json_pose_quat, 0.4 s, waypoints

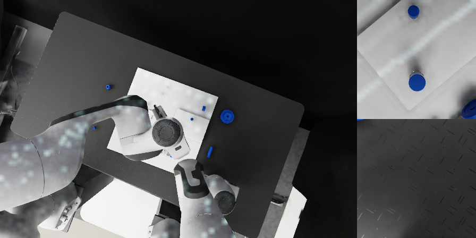R 291 -333 17, 0 0 -100, 1 -100 0, 8. L 426 -107 125, 0 0 -100, -64 -77 1, 37. Camera 448 -132 910, 4 2 -100, 35 -94 0
{"right": {"position": [0.291, -0.333, 0.017], "rotation": [0.000, 1.000, 0.005, -0.001], "gripper": 0.008}, "left": {"position": [0.426, -0.107, 0.125], "rotation": [0.002, 0.940, -0.340, -0.002], "gripper": 0.037}}

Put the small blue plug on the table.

{"right": {"position": [0.295, -0.333, 0.015], "rotation": [0.000, 1.000, 0.003, -0.001], "gripper": 0.000}, "left": {"position": [0.426, -0.107, 0.123], "rotation": [0.002, 0.940, -0.341, -0.001], "gripper": 0.040}}
